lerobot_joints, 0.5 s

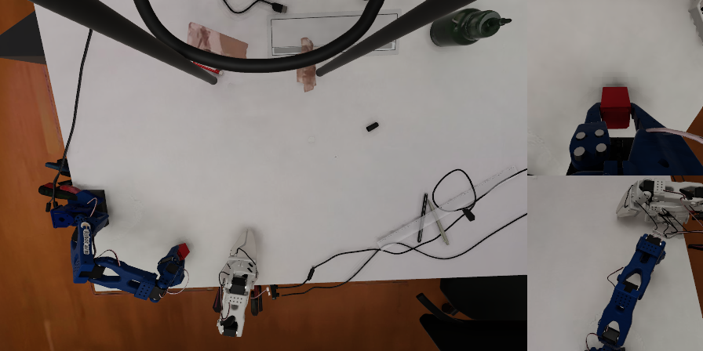R joints 29 35 -25 77 144, 222 -120 39, 4 -2 -100, 38 -93 4, 30. Camera 448 292 767, 0 -25 -97, 100 0 0
{"j1.pos": 29.5, "j2.pos": 34.6, "j3.pos": -24.8, "j4.pos": 77.3, "j5.pos": 144.4, "grip.pos": 26}

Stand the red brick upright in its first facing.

{"j1.pos": 29.1, "j2.pos": 46.0, "j3.pos": -41.0, "j4.pos": 86.9, "j5.pos": 147.7, "grip.pos": 0}
